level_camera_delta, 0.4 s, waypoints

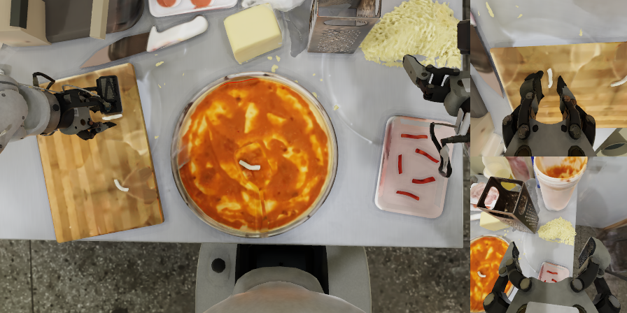R 247 609 155, -13 58 80, 99 3 15, 121. L -362 796 80, 34 94 5, 17 -1 -98, 25. Camera 833, -11 99 -1, 99 11 0

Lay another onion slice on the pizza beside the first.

L502507501501500499475
